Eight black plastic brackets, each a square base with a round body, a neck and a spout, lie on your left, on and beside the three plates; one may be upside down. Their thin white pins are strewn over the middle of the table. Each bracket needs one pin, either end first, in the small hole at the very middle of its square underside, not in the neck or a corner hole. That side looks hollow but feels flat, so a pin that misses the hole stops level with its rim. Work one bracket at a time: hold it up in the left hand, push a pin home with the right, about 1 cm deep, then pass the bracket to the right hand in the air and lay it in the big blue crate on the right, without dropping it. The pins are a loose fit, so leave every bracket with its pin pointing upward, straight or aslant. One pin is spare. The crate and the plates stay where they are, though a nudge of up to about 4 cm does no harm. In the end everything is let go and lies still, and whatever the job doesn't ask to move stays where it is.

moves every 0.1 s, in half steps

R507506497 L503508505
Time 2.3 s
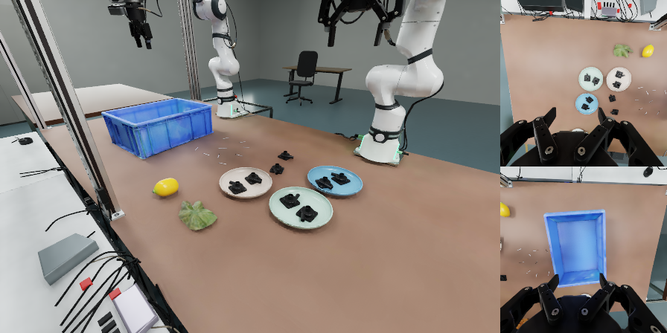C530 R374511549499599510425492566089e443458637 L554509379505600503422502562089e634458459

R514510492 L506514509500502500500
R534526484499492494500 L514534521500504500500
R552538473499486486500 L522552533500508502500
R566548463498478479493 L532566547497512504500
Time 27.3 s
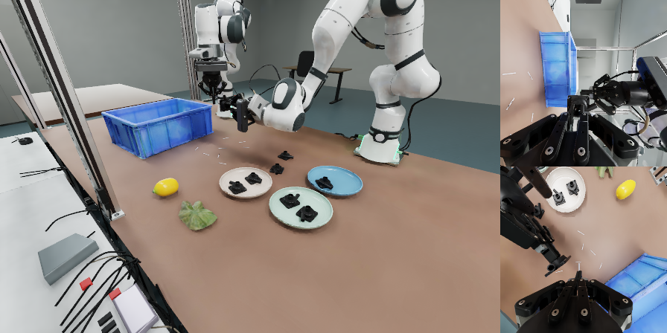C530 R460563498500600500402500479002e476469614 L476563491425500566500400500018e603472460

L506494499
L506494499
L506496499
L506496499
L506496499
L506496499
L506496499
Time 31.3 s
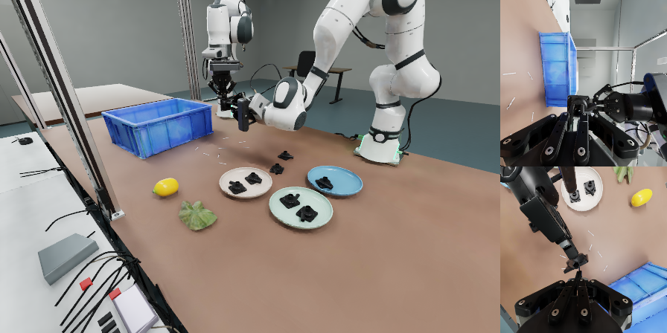C530 R470563501499600499407499463002e477467618 L476562491425500566500400500018e604472461

R500502498500454498499
R500500498500454498499
R500500498500454498499
R502500498503454496499
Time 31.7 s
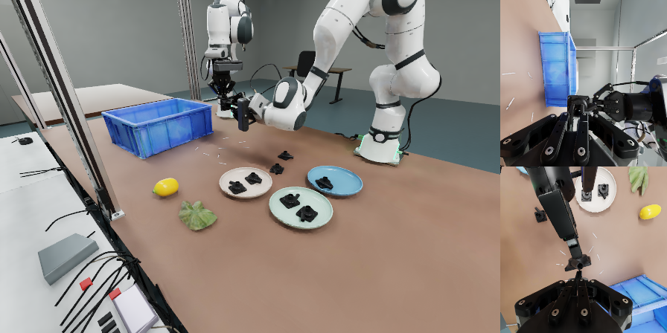C530 R469563501498600499415498447002e477467618 L476562491425500566500400500018e604472461

R501502496503462496499
R499502492503470496499
R498502489503476496499 L499502496
R496502487503478496499 L499502496
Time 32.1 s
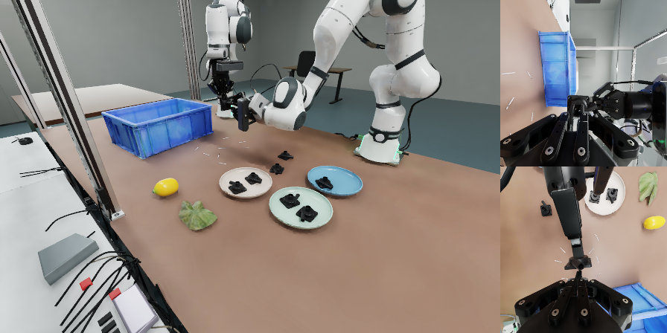C530 R469563500499600499425499434002e476467617 L476562491425500566500400500018e604472461

R497502485503480496499 L499502496
R497502483502480498499
R501502484502486498499
R503504482502490498499
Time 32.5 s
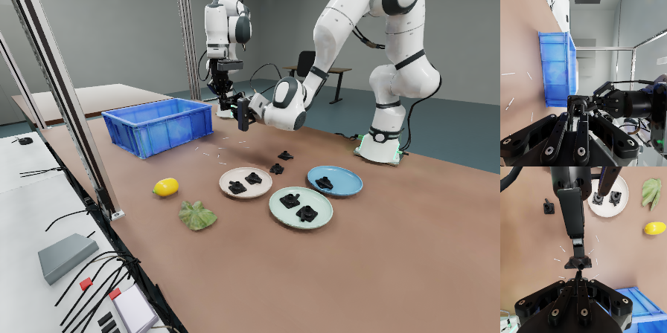C530 R468563500500600499429499430002e475467617 L476562491425500566500400500018e604472461

R507504483502492498499
R510504481502492498499
R510504479502492498499
R512504480502492498499
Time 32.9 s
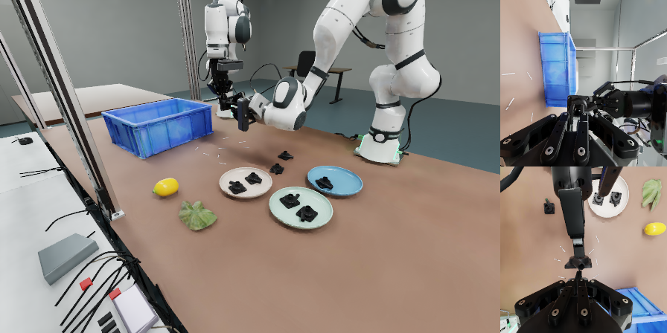C530 R468563499500600499429499429002e475467617 L476562491425500566500400500018e604472461

R514504478502494498499
R514504480502494498499
R516504481502494498499
R515504483502494498499
R515504483502494498499
R513504482502494498499
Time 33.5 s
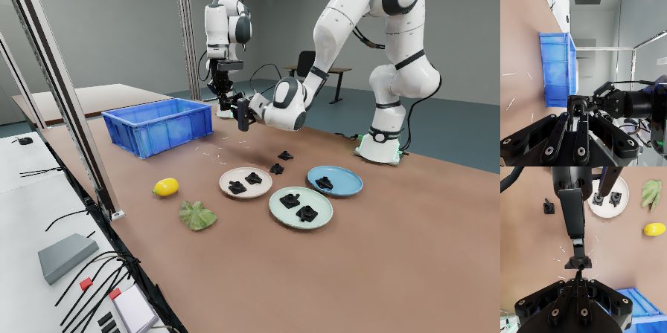C530 R468563499499600499430499429002e476467616 L476562490425500566500400500018e604472460

R513504482502494498499
R513504484502494498499
R508504489
R503502494
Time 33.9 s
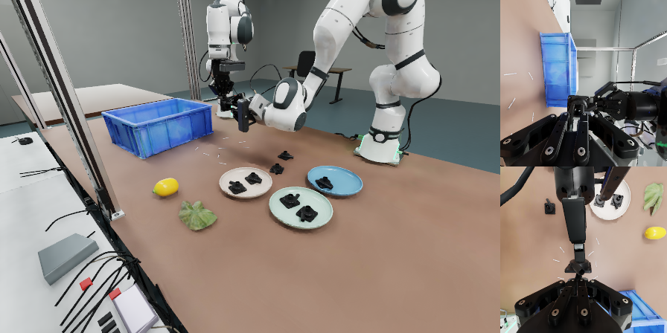C530 R470563497499600499432499427002e476468615 L476563490425500566500400500018e604472460

L499496504
L499494506
L499494506
L499494506
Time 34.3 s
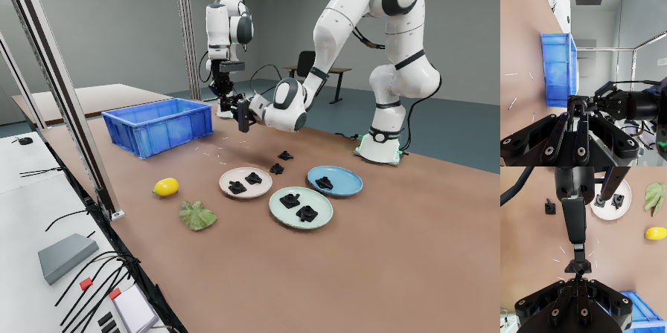C530 R470563497500600500432500427002e477469614 L476563490425500566499400500018e604472460

L499494506
L499494506
L501494506
L501494506
L501494506
L501496506
R502498500500502498540 L501496506
R502498500500502498540 L501496506
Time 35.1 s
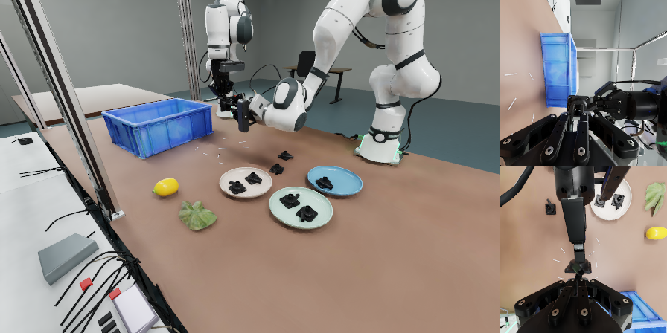C530 R470563497501600500432500427008e477469614 L476563490425500566500400500018e604472460

R502498500500500500540 L501496506
R494502501500500502540 L502498498
R494502499500500502540
R494502499500500502540 L504500499
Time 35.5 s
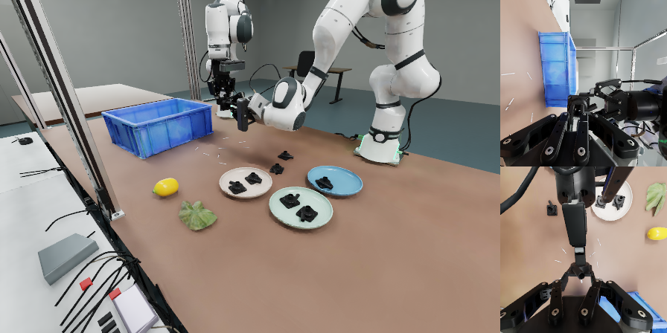C530 R471563497501600500431501427060e477469614 L476562491425500566500400500018e604472461

R494502499500500502529 L504502499
R494502499500500502516 L505502497
R494504501 L503504493
R494504501 L504504491
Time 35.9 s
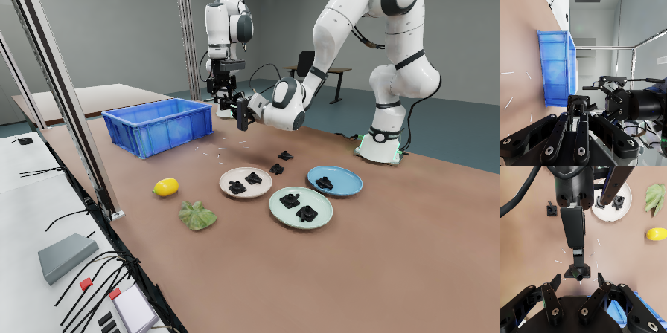C530 R471563497501600500431501427082e477469614 L476562492425500567500400500018e604472461

R494504501 L504504491
R494504501 L504504491
R494504501 L503502493
R494504501 L505502495
R494504501 L505502497
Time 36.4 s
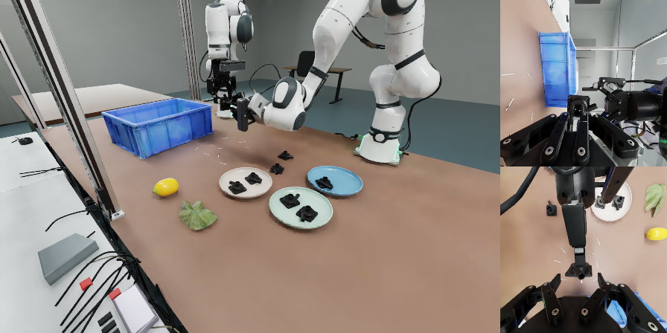C530 R471563497501600500431501427082e477469614 L476562491425500566500400500018e604472461

R494502501 L504502499
R496498499495500495500 L504498499502500502490
R496492499490500490500 L502492498505500505490
R498484498479498480500 L503484494508500510490
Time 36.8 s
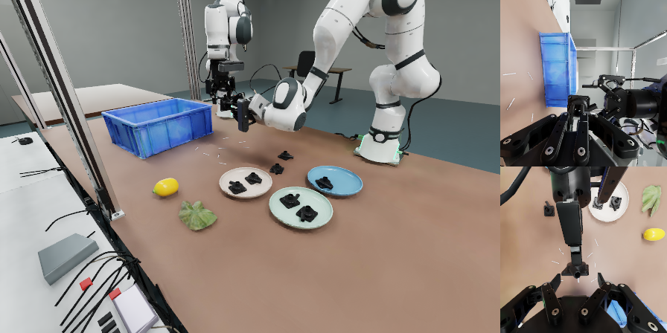C530 R470563495500600498431499427082e477469613 L476562490425500566500400500018e604472460

R506476501471498468500 L501478492512500514490
R511466506467496459500 L500476488513500517490
R514460513466496453500 L497478485515500519490
R517456515464496453500 L494480487515498519490
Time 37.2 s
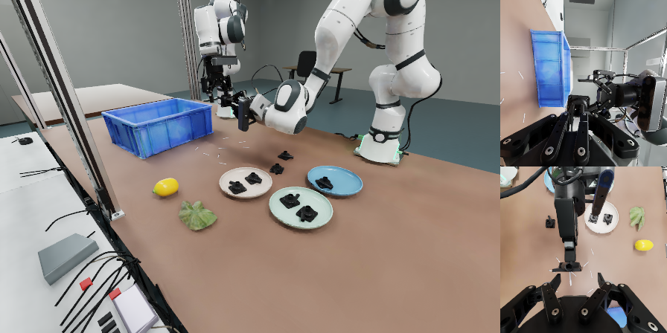C530 R468561492515597481432496426082e471465619 L477558489426491567506400493018e604472459

R520456514464496453500 L492484486515498519490
R524456511464496455500 L490484486515498519490
R527458509464496455500 L488482486515496519490
R526456505463498457500 L485480485514496521490
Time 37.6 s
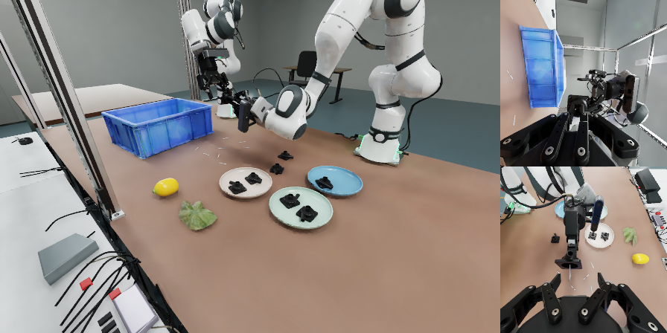C530 R468556491535587464433496426082e464461625 L479555488428482566513402487018e603474456

R524456502461498458500 L483480485516496521490
R524454500461498458500 L481480484516496521490
R523454498461498460500 L477480481516494521490
R523452498461498460500 L475480481516494521490
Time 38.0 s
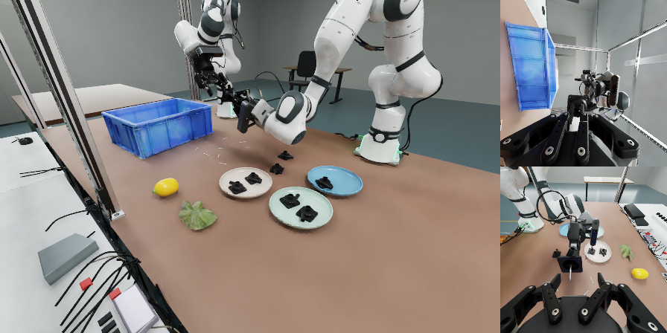C530 R469553489550570449433494426082e461460628 L479551486429472565520404480018e601476454

R521450496461498460500 L475478483516494521490
R523452498466496463500 L477480483515496519490
R525452498470496466500 L476484485515496517490
R523454498475496471500 L476486485512496514490
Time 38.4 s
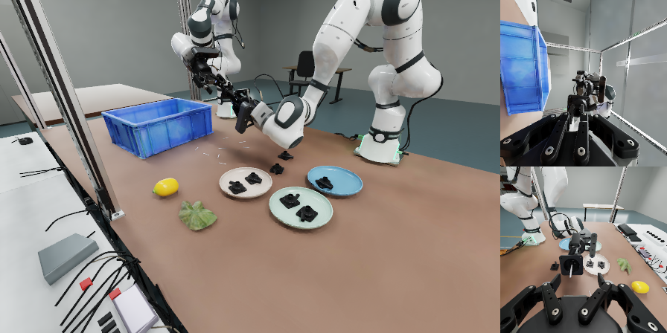C530 R470549487559553439432493427082e460459628 L479548484431464563526407475018e599479452

R523458498478496474500 L478490488510494514490
R522466500483496481500 L478494490508494512490
R521474498488498486500 L479496492506494509490
R523480494492498490500 L479498492505494507490
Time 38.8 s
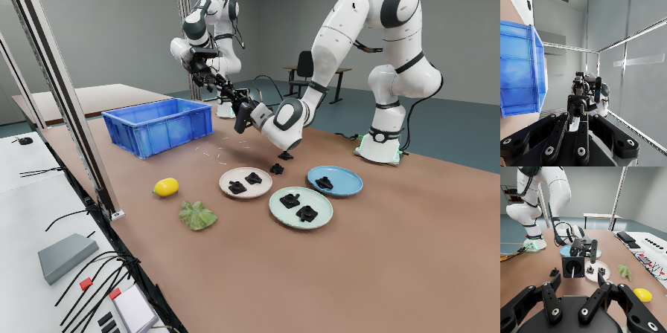C530 R471548487562546437432492427082e459459628 L479547484432461562528408473018e598480451

R526484491494498491500 L479498492505494507490
R529486487496498491500 L481498492505494507490
R530490483496498491500 L483500495505496507490
R528492483495498493500 L488504498
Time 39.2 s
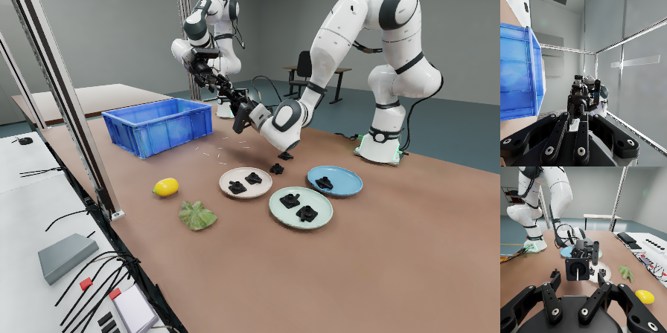C530 R472548487563545437432493427082e459460628 L477547483432459560531409472018e598481451

R524492480495498493500 L493504497
R520488479495498493500
R518484481495500493500
R515482483495500493500 L502496502
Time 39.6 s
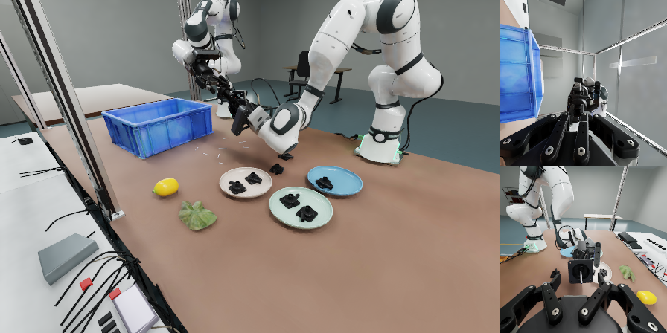C530 R473549486563546437432493427082e460460627 L476548482432457559532410471018e596483449

R515480485495500493500 L504496503
R515480485495500493500 L504496503
R515480485495500493500 L504496503
R514484488495498495460 L504496503
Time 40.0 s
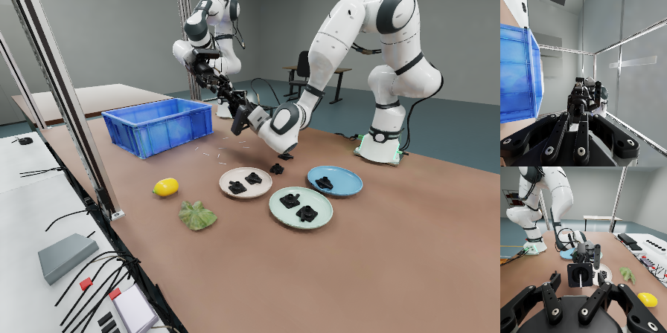C530 R475547485564543436432493427082e460460626 L476548483432457559532410471018e596483449

R510490492496498497460 L504498503
R503496494498498500460 L504498501
R500500498500500500460 L504498501
R504502503500500500460 L504498501
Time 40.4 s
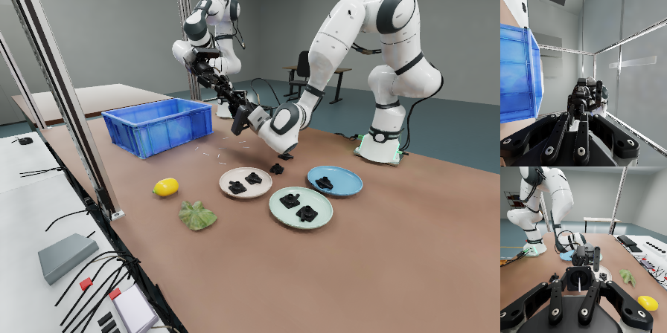C530 R475546484564542436432493427054e461460626 L476548483432456559533410471018e596483449

R504502503500500500460 L504498503
R504502503500500500460 L504498503
R504502503 L504498503
R504502503 L504498503
R502502502 L502498502
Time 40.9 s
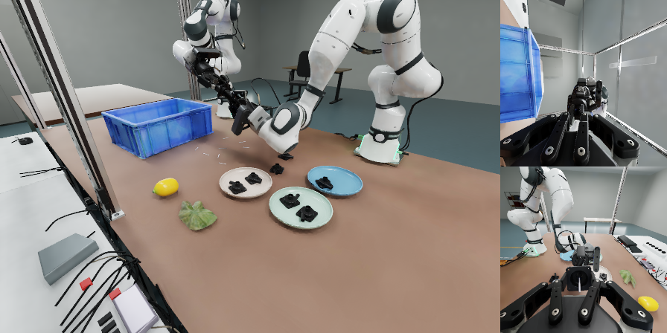C530 R475546484564542436432493427054e461460626 L476548483432457559532410471018e596483449

R502502502
R499502504
R499502504
R499502504
R499502504
R499502504
R499502504
R499502504
R499502504
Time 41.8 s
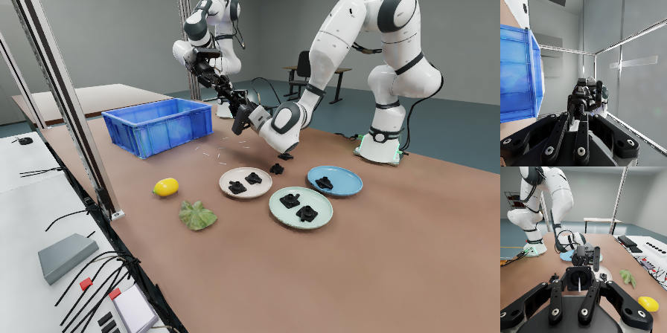C530 R475546484564542436432493427054e461460626 L476547482432457559532410472018e597482450

R499502504 L499498504500502500523
R499502504 L499498504500502500523
R499502504 L499498504500502500523
L500498502500502500514
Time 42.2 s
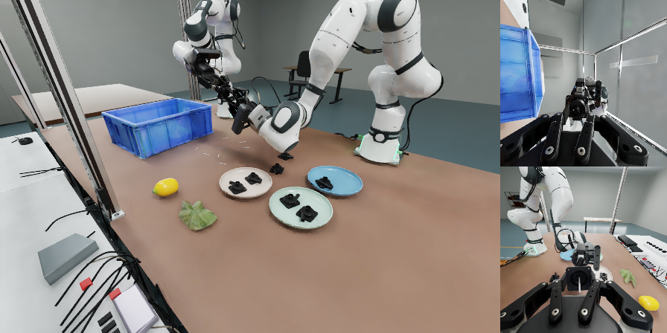C530 R475547484564542436432493427054e461460626 L476547483432457560532410472040e597482450

hold
R500496500
R500496500
R500496500
R500496500
R500496500
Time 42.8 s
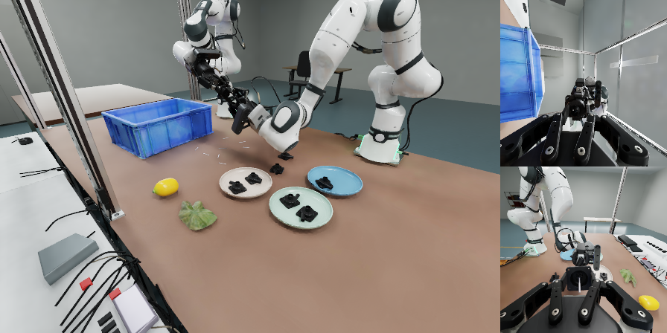C530 R475547485564542436432493427054e461460626 L476547483432457560532409472040e597482450

R500496500
R500496500
R500496500
R500496500
R491496502 L507508493
R482498507 L514512488
R454502518503502507490 L530522471
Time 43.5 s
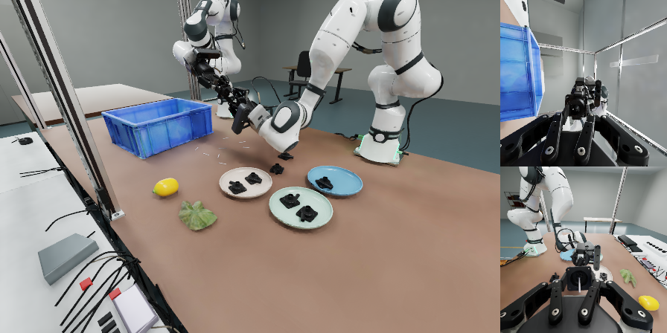C530 R475547485564542436432493427054e460460626 L477547483433457561532410472040e597482450

R427506529508506514490 L543534453500498498500
R405506539511510518490 L549540444501498486500
R396506546514514521490 L552540440502496476500
R397502550516514521490 L549534442502496470500
